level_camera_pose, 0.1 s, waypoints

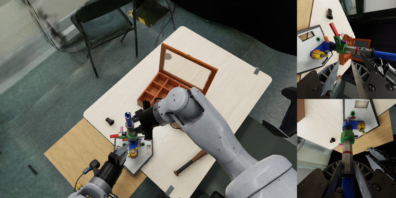R -65 716 268, -70 71 -5, 7 0 -100, 26. L -75 754 194, 44 38 81, 9 -92 38, 31. Camera 902, 0 88 47, 100 0 0
R484679317430571495507500400026 L481688298544538581509408538031

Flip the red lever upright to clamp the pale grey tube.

R484679317430571495507500400000 L481688299544538581509408538032
